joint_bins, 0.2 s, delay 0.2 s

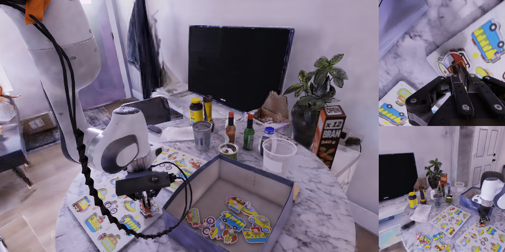R joints 1 26 2 -147 -9 174 -40, 424 39 37, 0 0 -100, -77 64 0, 11. Camera 147 -421 599, 66 58 -48, 64 -77 -6

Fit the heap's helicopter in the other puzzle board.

128 128 128 128 128 128 128 1
